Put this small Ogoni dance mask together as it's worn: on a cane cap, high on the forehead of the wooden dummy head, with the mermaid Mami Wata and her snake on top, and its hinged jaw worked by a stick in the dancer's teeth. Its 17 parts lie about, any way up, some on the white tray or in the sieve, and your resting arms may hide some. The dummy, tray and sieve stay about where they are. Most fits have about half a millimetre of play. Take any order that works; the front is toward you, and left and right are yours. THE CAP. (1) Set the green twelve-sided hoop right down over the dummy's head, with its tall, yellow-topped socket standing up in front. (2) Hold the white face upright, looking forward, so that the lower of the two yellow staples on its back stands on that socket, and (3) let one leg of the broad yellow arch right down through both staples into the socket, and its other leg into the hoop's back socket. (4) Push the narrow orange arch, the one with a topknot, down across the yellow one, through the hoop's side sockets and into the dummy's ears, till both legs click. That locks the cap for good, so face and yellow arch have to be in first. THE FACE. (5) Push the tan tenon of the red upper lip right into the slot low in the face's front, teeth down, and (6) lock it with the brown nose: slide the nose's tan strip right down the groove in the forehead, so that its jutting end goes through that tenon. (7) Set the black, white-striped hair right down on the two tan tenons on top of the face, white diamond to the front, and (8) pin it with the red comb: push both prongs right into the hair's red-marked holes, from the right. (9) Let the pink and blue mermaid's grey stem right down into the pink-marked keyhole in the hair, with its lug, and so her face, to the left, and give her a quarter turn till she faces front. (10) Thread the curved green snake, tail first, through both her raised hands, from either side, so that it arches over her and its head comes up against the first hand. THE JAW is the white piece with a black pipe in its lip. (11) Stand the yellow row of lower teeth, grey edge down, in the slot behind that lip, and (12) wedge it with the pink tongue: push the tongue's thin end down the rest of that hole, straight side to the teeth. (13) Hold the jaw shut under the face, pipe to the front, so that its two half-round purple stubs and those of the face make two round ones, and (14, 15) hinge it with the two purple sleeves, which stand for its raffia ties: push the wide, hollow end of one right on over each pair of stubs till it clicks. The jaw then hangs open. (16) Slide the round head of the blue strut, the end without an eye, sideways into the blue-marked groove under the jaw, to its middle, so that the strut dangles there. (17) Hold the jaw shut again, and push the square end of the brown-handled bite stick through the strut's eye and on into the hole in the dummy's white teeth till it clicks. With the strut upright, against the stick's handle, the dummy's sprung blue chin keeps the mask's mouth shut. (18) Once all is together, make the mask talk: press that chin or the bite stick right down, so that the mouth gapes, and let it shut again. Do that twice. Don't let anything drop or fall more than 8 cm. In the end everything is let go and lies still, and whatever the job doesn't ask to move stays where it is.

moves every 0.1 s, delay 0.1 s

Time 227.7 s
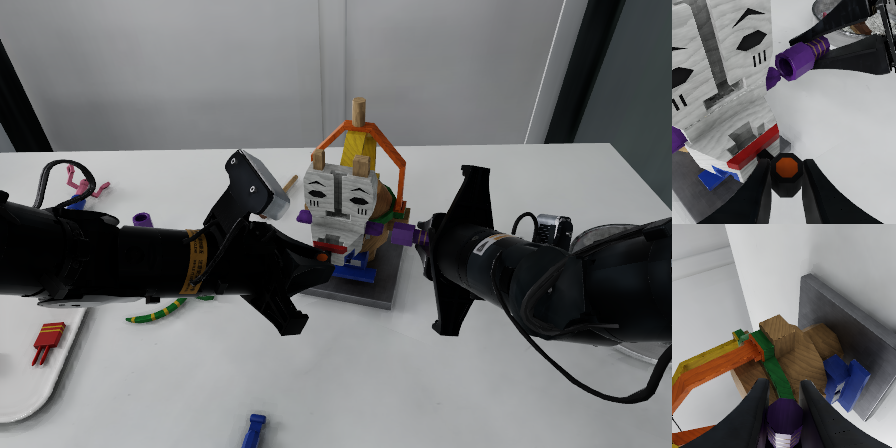C540 R525583347475546585481584449015 L498586332579543543546504411017

hold
R497500500
R495500501
R492500501
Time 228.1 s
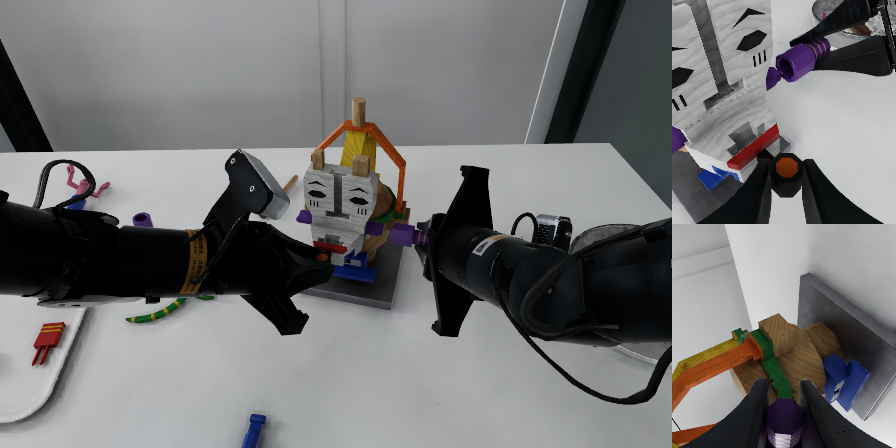C540 R525583347475546585481584449015 L498586332579543543546504411017

R493499503
R494499504
R496499505
R497499504
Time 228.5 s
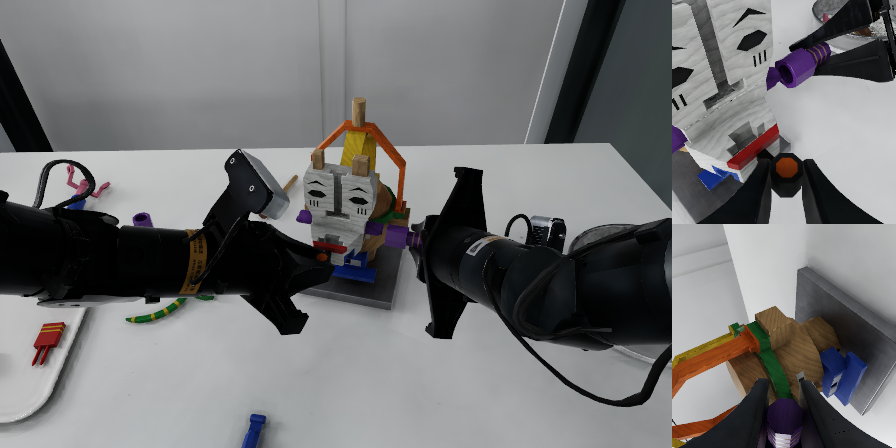C540 R523583346475547585481583448015 L498586332579543543546503411017

R498499504
R498499504
R498499505
R497499504
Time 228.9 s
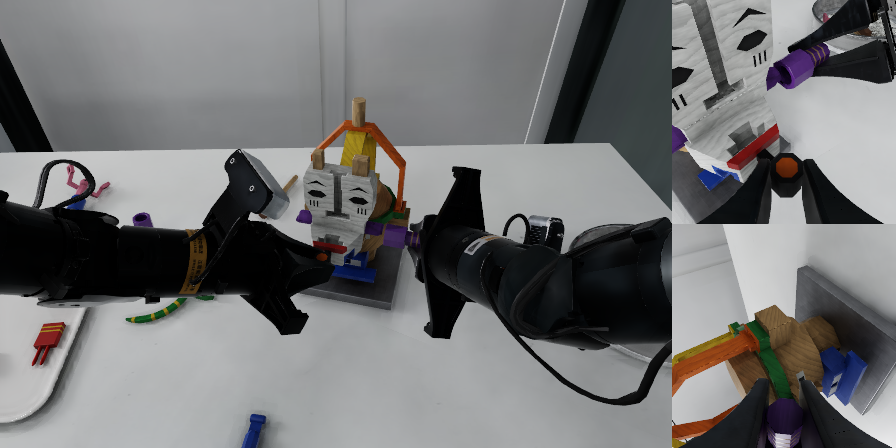C540 R523583347475547585481583448015 L498586332579543543546503411017

R498499503
hold
R499499502
R498499502
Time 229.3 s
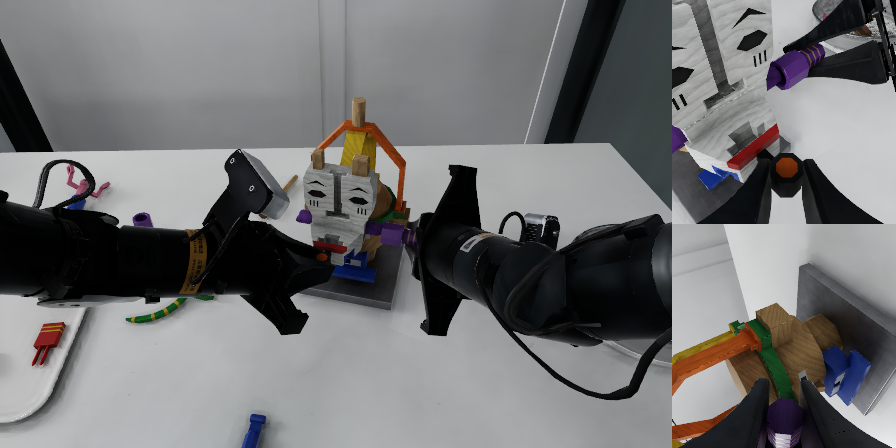C540 R522583347475547585481583448015 L498586332579543543546503411017

R497499502
R497500501
R495500502
R493500502
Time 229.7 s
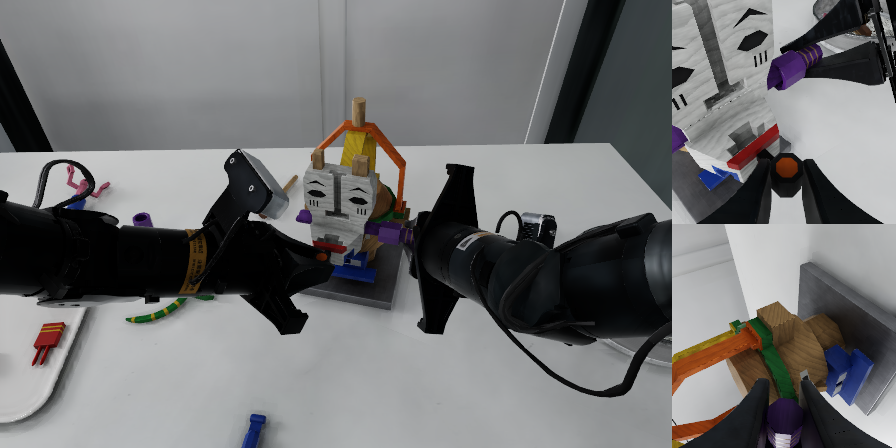C540 R521583348475546585481584449015 L498586332579543543546503411017

R493500502
R492499501
R491499501 L502500499
R491500501 L502500499
